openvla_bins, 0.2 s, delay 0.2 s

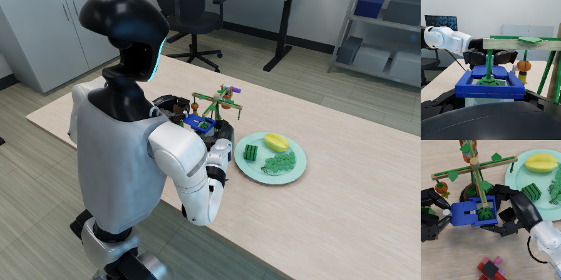R -20 -37 877, -80 -42 43, 59 -58 56, 47, tips -36 55 135, -38 110 127, -59 42 53. L -81 -84 890, 82 35 -45, 57 -57 60, 12, tips 23 74 117, 24 95 119, 54 44 49. Camera 694, 0 -73 -68

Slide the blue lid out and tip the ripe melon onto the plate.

128 127 127 128 128 128 0 128 128 128 128 128 128 128 128 128 130 129 126 128 128 128 0 128 128 128 128 128 128 128 128 128
